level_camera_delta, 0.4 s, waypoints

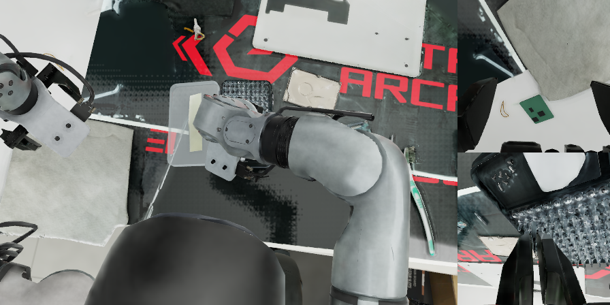R 47 628 191, 34 91 22, -84 19 50, 3. L -256 555 171, 0 100 -1, -62 -1 -79, 81. Camera 692, 0 98 22, 100 0 0

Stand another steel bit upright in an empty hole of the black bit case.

R500507498500500500497 L500500501500500500501
